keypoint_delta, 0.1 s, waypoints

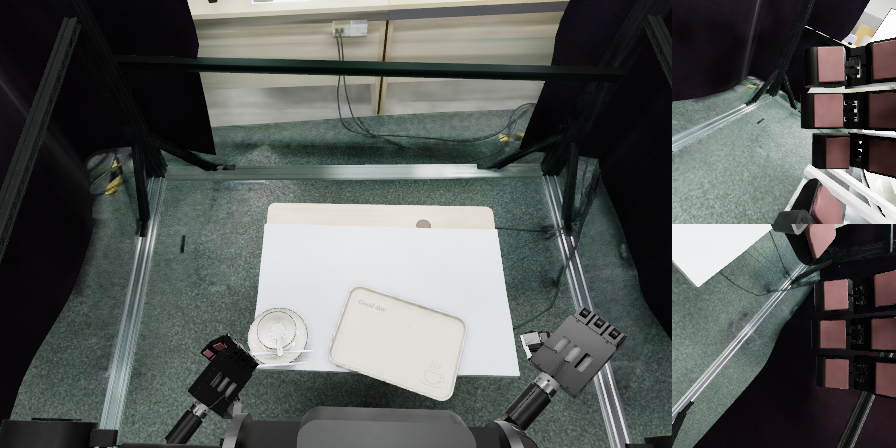R 534 1151 346, 4 36 93, 100 -2 -3, 32, tips -24 92 160, -35 121 151, -41 144 129, -38 163 103. L -314 1462 365, 51 80 31, 11 29 -95, 10, tips -19 -100 154, -32 -116 136, -40 -126 105, -40 -144 80. Camera 1524, 0 87 49, 100 0 0

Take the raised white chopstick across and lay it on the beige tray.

R500500500505500500496500500t499500500i500500500m500500500r500501501 L494451489500498502500502494t500500500i500499501m500500500r500499501
